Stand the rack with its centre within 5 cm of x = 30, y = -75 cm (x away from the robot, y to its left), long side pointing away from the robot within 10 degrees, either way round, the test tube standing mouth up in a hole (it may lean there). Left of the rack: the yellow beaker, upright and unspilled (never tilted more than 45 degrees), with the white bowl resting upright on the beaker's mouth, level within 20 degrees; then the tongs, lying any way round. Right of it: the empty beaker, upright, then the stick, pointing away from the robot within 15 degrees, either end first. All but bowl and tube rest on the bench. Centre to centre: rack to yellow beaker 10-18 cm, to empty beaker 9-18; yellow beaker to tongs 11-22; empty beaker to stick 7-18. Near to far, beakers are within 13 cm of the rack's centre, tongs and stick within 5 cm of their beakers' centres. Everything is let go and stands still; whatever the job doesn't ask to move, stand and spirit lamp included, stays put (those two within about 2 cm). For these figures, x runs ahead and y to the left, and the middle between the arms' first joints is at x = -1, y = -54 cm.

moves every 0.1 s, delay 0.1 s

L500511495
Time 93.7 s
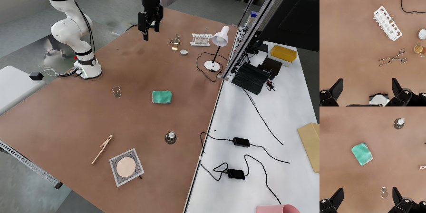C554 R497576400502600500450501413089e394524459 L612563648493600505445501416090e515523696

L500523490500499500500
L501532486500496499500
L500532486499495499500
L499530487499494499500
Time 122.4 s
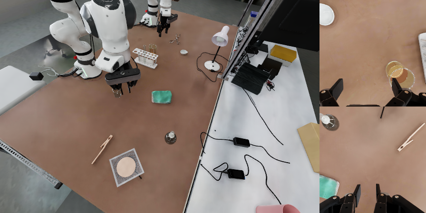C554 R467625358500600499405500470032e394526449 L519648553500600501436500423090e512535663

R486524479500511500500
R487523480500511500500
R488524480500511499500
R487525480500511499500
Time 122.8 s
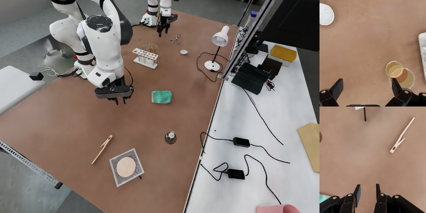C554 R461635349500600500401500487032e398529444 L519648553500600501436500423090e512534663

R486525479500512500500
R487523480500512500500
R488523479500511500500
R487524479500511500500
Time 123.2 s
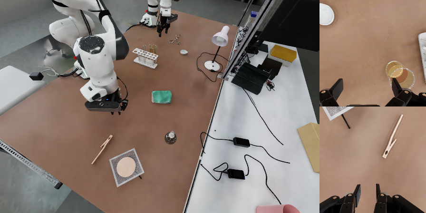C554 R454646341500600500400500505032e401532438 L519648553500600501436500423090e512534663

R487524479500511500500
R488524479500511500500
R487523478500511499500
R487523478500511499500
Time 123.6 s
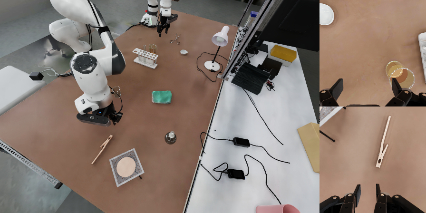C554 R449655333499600500402500519032e404536432 L519648553500600501436500423090e512534663

R487524479500512500500
R488524479500511500500
R489523479500510500500
R493513487500506500500
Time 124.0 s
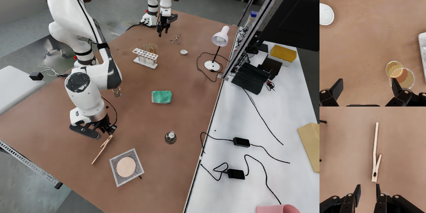C554 R443665325500600500407500536032e408542425 L519648553500600501436500423090e512534663

R494510489500503500500
R496510490500503499500
R492515487500503500500
R494512490
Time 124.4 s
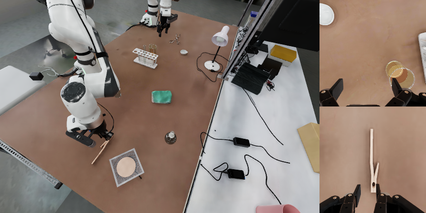C554 R440671320499600500409499541032e409546421 L519648553500600501436500423090e512534663

R498507493500501499500
R498504495
R496506494
R498506495
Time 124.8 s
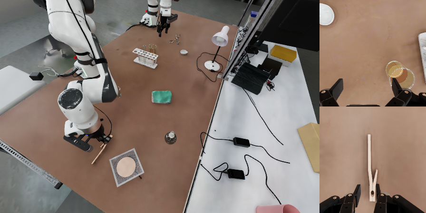C554 R437674317500600500410500543032e409549418 L519648553500600501436500423090e512534663

R500505495
R498505495500501500500
R498505495
R499503497
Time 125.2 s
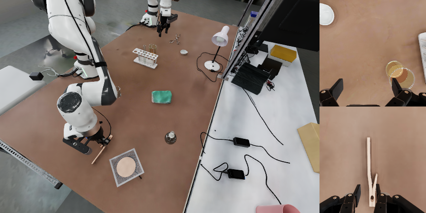C554 R436676315499600500410499543032e410551416 L519648553500600501436500423090e512534663

hold
hold
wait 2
R498506494
R495511488
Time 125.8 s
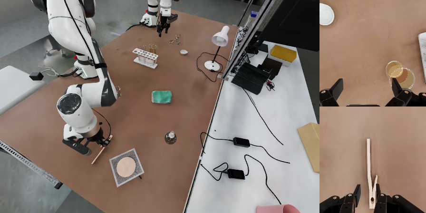C554 R436677314500600500410500543032e410552415 L519648553500600501436500423090e512534663

R492518483
R493519482
R497518487
R499518493
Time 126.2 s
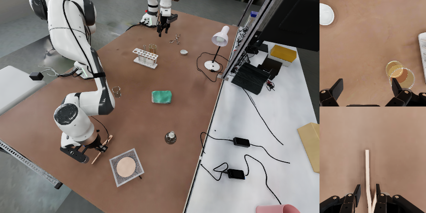C554 R433683308500600500410500543032e410558410 L519648553500600501436500423090e512534663

R501514498
R501510499
R500504499500500500468
R500502499500500500468
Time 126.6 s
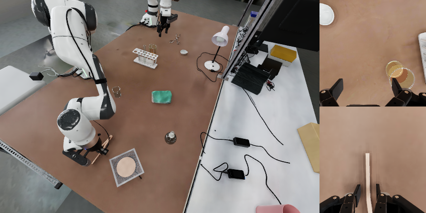C554 R433689308500600500410499543030e411561408 L519648553500600501436500423090e512534663

R500501499500500500470
R500500499500500500481
R500497500500500500491
R500495500500500500494
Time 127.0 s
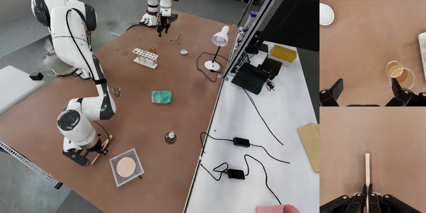C554 R433689307500600500410500543007e410561408 L519648553500600501436500423090e512534663

R500488500500500500494
R499482501500500500494
R499475501
R499473502
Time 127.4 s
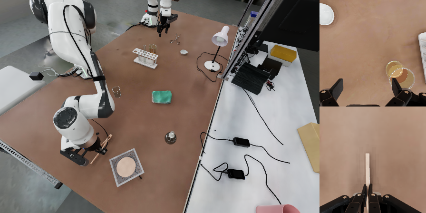C554 R433682307501600500410501543007e410559409 L519648553500600501436500423090e512534663

R499484502
R498496502
R498504501
hold
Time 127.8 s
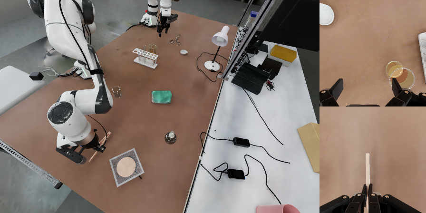C554 R433678307500600500410500543007e409556411 L519648553500600501436500423090e512534663

hold
hold
hold
hold
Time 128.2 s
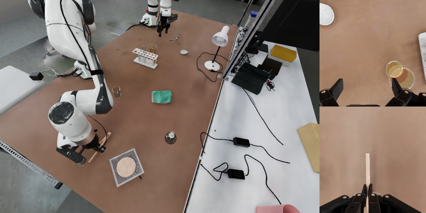C554 R433678307500600500410500543007e409555412 L519648553500600501436500423090e512534663

R502493509
R504487518500499500494
R507486529500496500494
R507491533500495500494
R507497533500493500494
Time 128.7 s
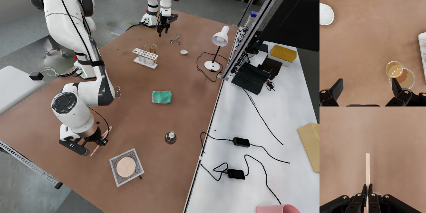C554 R436673318500600501408499539007e408548418 L519648553500600501436500423090e512534663

R507496532499491500494
R508494533499489500494
R508494534499489500494
R508495534500489500494
